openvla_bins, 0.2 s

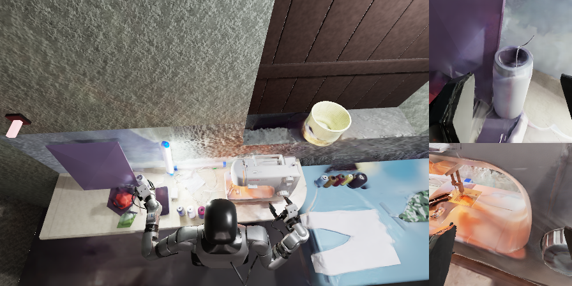R 309 286 1009, -38 -64 67, 92 -31 23, 80. L -391 226 1118, -57 -55 61, 81 -51 30, 63. Camera 1217, 1 -50 -86

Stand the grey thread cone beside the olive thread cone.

128 128 128 128 128 128 255 124 127 136 127 128 128 202
